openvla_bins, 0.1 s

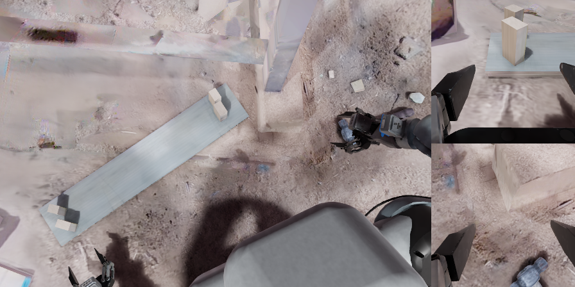R 335 -38 1317, -57 -7 82, 27 -96 11, 78. L -368 320 1308, -55 -64 53, 81 -58 13, 83. Camera 1455, 0 -22 -97

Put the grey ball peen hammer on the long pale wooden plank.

133 129 132 126 128 119 182 131 131 123 129 128 127 208
